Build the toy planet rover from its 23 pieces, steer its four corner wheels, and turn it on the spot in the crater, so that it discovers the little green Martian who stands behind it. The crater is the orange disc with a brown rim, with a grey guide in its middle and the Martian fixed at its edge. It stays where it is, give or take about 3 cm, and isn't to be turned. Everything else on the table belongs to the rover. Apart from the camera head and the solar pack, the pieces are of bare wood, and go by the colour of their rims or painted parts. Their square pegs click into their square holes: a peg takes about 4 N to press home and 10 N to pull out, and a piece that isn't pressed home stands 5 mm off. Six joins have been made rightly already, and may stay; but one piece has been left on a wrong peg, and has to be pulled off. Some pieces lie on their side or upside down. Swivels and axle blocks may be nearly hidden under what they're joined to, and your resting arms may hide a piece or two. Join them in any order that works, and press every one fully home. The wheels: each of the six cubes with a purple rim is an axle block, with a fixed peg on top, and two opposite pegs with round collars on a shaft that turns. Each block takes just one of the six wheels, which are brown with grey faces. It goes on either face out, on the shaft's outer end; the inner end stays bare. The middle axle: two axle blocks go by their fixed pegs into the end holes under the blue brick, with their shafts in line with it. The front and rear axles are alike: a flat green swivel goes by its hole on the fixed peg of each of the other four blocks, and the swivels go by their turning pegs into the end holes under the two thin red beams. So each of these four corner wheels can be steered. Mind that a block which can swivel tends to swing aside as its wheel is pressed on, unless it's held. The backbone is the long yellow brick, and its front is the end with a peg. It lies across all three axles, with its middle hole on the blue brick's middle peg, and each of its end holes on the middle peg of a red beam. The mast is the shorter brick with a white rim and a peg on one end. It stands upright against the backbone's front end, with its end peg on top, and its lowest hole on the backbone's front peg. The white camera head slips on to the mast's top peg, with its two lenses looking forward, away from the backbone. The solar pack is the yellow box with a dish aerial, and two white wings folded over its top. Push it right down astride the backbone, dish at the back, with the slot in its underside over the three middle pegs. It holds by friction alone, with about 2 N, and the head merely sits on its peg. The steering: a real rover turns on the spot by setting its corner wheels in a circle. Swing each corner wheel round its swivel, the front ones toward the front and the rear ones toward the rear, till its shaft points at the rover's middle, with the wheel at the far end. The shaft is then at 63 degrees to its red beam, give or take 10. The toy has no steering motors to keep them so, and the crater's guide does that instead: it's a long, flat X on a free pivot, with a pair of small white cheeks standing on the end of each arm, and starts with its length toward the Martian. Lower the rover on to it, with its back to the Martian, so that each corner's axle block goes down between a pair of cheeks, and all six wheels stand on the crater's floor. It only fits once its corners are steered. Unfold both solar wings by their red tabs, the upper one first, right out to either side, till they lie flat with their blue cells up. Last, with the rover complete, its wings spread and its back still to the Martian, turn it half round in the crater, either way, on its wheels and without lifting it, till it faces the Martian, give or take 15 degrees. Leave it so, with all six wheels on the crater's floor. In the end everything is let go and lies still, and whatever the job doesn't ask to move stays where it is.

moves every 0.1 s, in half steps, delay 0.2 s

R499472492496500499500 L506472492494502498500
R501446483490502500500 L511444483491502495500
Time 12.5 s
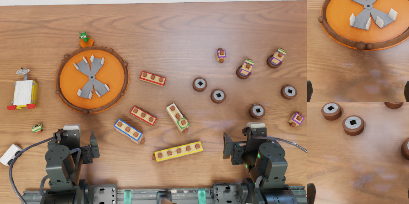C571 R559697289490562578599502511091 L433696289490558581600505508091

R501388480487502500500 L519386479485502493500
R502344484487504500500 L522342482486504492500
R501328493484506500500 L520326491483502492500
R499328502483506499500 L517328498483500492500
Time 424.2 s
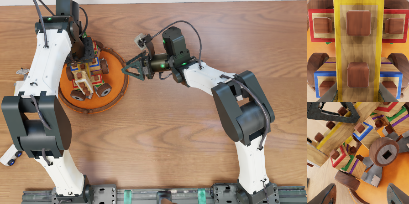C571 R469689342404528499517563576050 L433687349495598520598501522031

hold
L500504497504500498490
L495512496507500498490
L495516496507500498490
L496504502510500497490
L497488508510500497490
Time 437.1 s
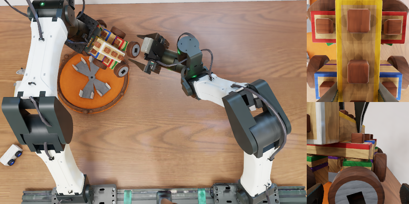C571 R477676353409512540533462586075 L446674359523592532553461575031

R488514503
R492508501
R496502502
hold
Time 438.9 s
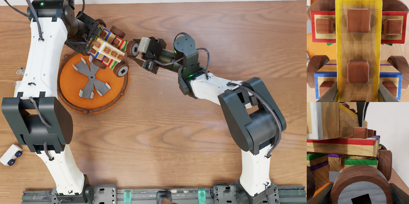C571 R475678354409513539532464588052 L446673359522592532553461575031

hold
hold
hold
hold
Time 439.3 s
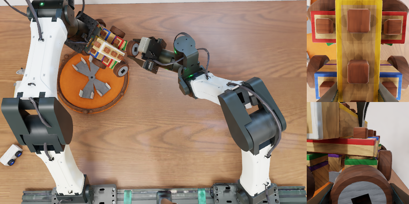C571 R475678354409513539532463587052 L446673359522592533553461575031

R500502503492488497490
R499502504488478496490
R498496506487468494490
R501494506485464496490 L504500501
R502492501491474498490 L506500502
R503492500499484502490 L507500501
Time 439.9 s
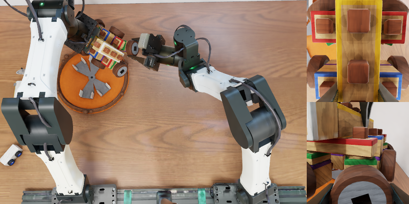C571 R475678355405519525519471594052 L445673359521592533553461575031

R501494498502492501490 L504500501
hold
hold
hold
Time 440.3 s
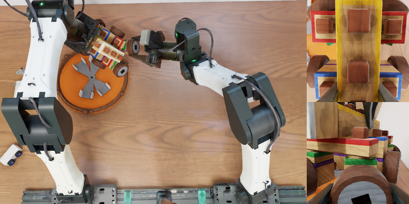C571 R475678355404519521515471595052 L446673359522592532553461575031

hold
hold
hold
hold
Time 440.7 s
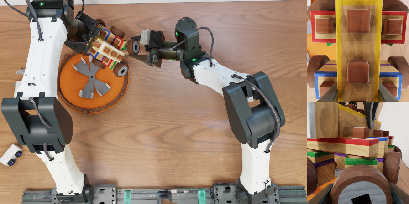C571 R475678355404519519513472595052 L446673359522592532553461575031

hold
R500498500 L500500500
R500500500 L501500498
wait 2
R500500500500500500524
R500500500500500500524
R500500500500500500520
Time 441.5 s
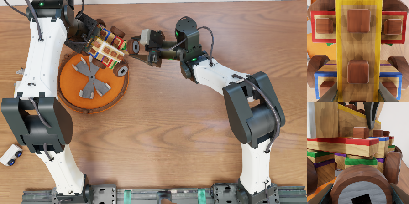C571 R475677355404519519513472595055 L446673359523592532553460575031

L493500499
L488502498499498507490
L487502500499498507490
L487502500499498507490
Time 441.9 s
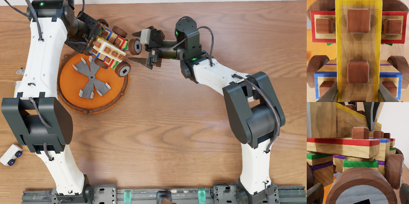C571 R475677355404519519513472595075 L447673359526591532553459574031

L490502500499498507490
L492500501
L494500501
hold
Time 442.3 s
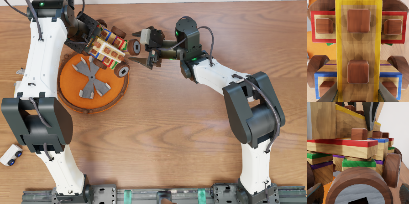C571 R475677355404519519513472595075 L446673358523592532553461575031

hold
R512500497
R527498495
R547494489501502498500
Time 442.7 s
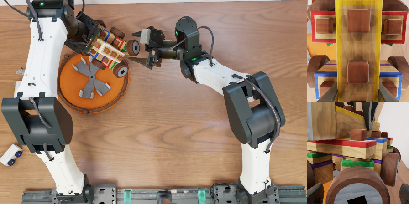C571 R475677355404519519513471595075 L446673358522592532554461575031

R568492482504504498500
R571478472519510495500 L507496508501488493490
R561460464536514493500 L510494513498476486490
R544456464547518492500 L518492522497458475490
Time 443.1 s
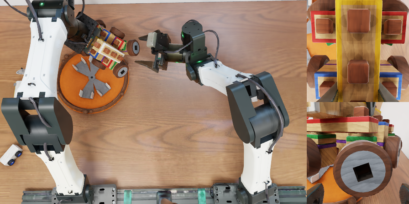C571 R483682353405522521515473595075 L446673358522592532553461575031

R536468470550524489500 L525488530496444466490
R527482486533520490500 L528488532496444463490
R518486496521516493500 L527490527494448462490
R510482500512510497500 L521492522497464472490
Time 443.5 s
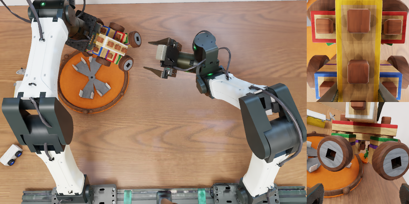C571 R489678348407520531519453586075 L447672361524590535532458585031

R507478498508506499500 L515496517498478480490
R505476497507504501500 L511500512498488486490
R504476495507504501500 L511500512500492490490
R504480495504504501500 L511500512502494491490
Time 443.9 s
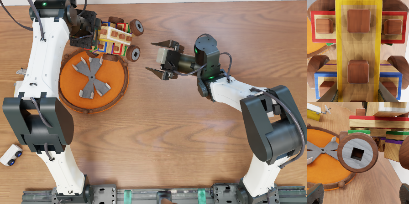C571 R490679348408520534520450584075 L449671362526589537517458589031

R502488497 L511500512502496491490
L509502507501498493490
L506504502
L503504502
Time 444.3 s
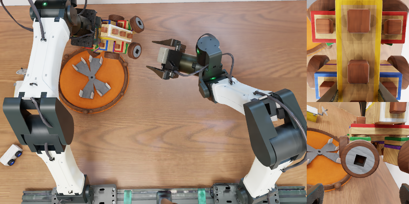C571 R491676348409519536522448583075 L450671363527588539514456589031

L500506503
L499506502
L499506502
L499506502
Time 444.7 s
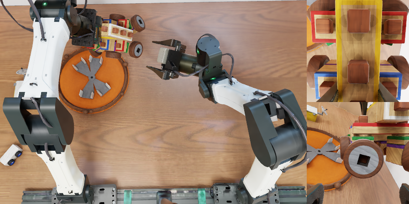C571 R490676348409519536522448583075 L450671363528587539513456589031

L499506502
R489500504 L499506502
R480498509 L500506500
R464498517500498503500 L499506502
R452496528
R446506536
R447520537
R458524533
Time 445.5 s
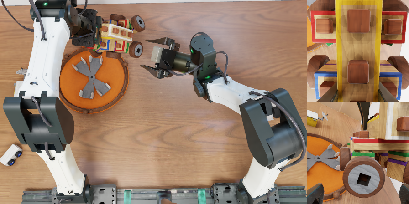C571 R484673349408517535521447582075 L450671364528588539513456589031

R468522531496504499500
R480520525
R488520521
R494520518
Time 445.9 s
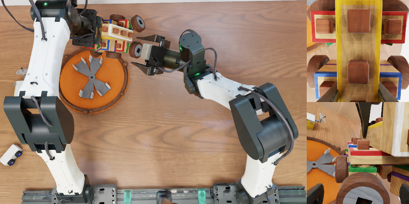C571 R478674351408517535521447582075 L450671364528588539513456589031

R495518519
R495518516
R496518512
R499512507
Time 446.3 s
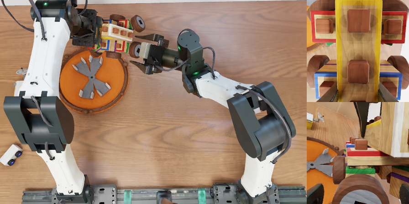C571 R477675352408517536522447582075 L450671364528588539513456589031

R499504504
hold
hold
hold
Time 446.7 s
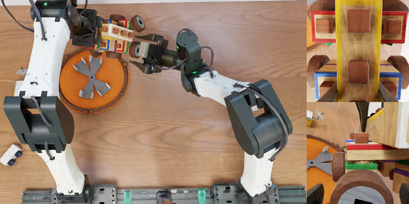C571 R477677353408518536522448583075 L450671364528588539513456589031

hold
R507502498
R514502496
R525504491
R532504485
R536504483
R538494484
R528480487
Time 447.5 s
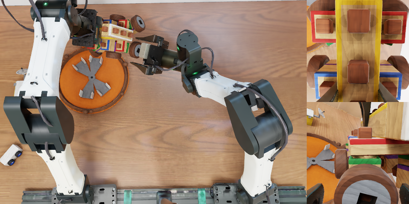C571 R479680352409520536522450584075 L450671364528588539513456589031

R521474486505496504500
R516470487508496503500
R516472487508496503500
R516472487508498503500
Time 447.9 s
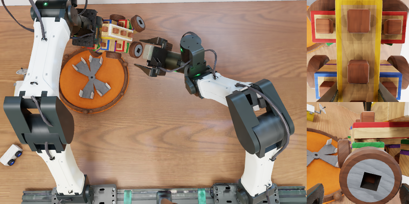C571 R481681352409521536522451584075 L450671364528588539513456589031

R517472488508498503500
R512476492506498502500
R507488495
R502500497
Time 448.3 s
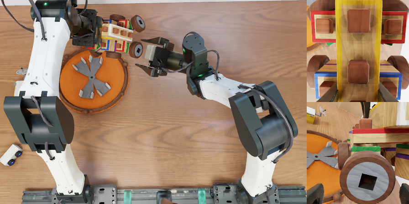C571 R482677351408518536522449583075 L450671364528588539513456589031

R500504497
R501504498
hold
hold
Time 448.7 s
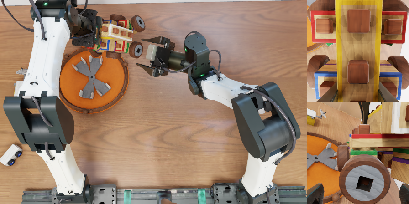C571 R483677351408518535522449583075 L450671364528588539513456589031

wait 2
R493498505
R488500508
R479500514
R469500519
R465500521
R465514518
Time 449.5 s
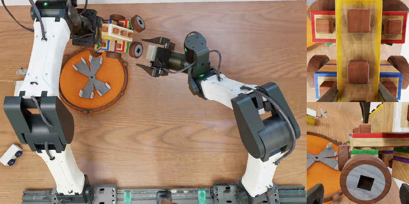C571 R482676351408517535522448582075 L450671364528588539513456589031

R470526512493502499500
R477528510491502498500
R480524509493502499500
R480520509493502499500
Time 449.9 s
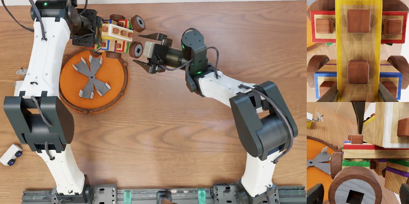C571 R480675353408516535522447582075 L450671364528588539513456589031

R481522508493502499500
R481520508494502498500
R485518506
R492510504
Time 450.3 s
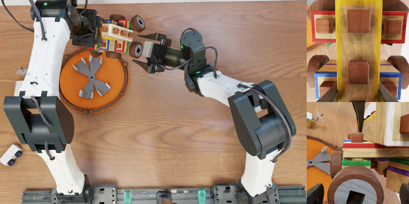C571 R479676353408517535522448582075 L450671364528588539513456589031

R498504503
hold
hold
hold
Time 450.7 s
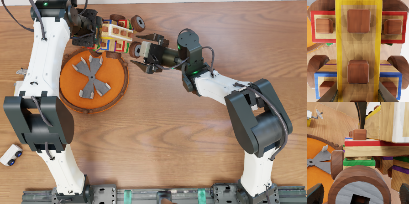C571 R478677354408518536523448583075 L450671364528588539513456589031

hold
hold
R500500500500498500460
R500500500500498500460
R500500500500500500460
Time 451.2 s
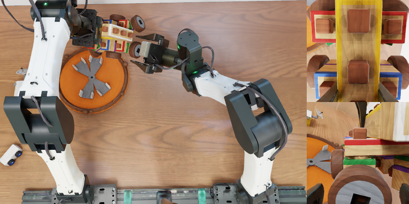C571 R478678354408518536522449583054 L450671364528588539513456589031

R500498500502500501460
R500500500500500500460
R500500500500500500460
hold
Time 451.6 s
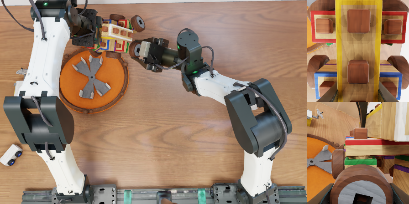C571 R478678354408518536522449583051 L450671364528588539513456589031

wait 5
R498502499506508502490
R496504499511516506490
R497508495520530511490
R498510493522540515490 L502500497
R501508493517538514490 L504500498
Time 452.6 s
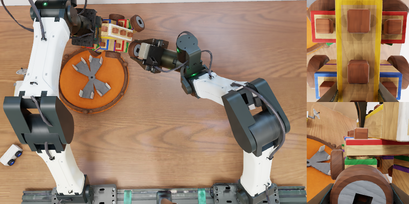C571 R477678354410512542529444578051 L450671364528588539513456589031

R505506494511534512490 L505500497
R507504495505524507490 L507500498
R505502497502514504490 L507498498
R505502497499508502490 L505498497
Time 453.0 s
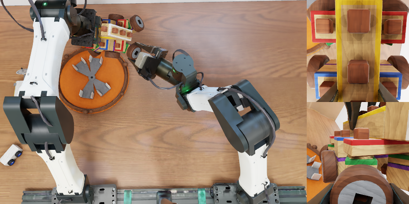C571 R476679353418501557545439565051 L449671364527588540513456589031

R505502497 L505498497
R505502497 L507498498
R505502497 L507498498
R505502497 L505498497
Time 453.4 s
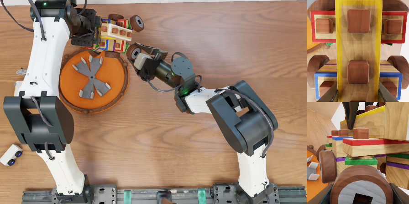C571 R476679353419501559546439564051 L449671364527588540513456589031

R505502497 L504500498
R504502498 L504498498
R504502498 L504498498
hold
